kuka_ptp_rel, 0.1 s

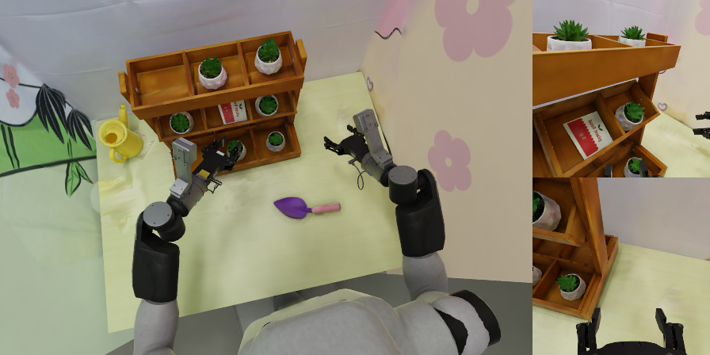R joints -9 20 13 -127 15 63 14, 461 -273 176, 81 14 -57, 16 -99 -1, 70. L joints -14 27 18 -113 -33 44 -20, 500 34 249, 63 -71 -31, -72 -68 12, 36. Camera 182 39 993, 26 -9 -96, -31 -95 0

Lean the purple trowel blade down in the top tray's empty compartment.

R: PTP_REL {A1 -0.13, A2 0.88, A3 1.12, A4 0.14, A5 0.62, A6 0.09, A7 1.07}
L: PTP_REL {A1 -0.32, A2 1.21, A3 1.28, A4 0.07, A5 0.56, A6 -0.52, A7 -1.95}
L: GRIP(43.9)
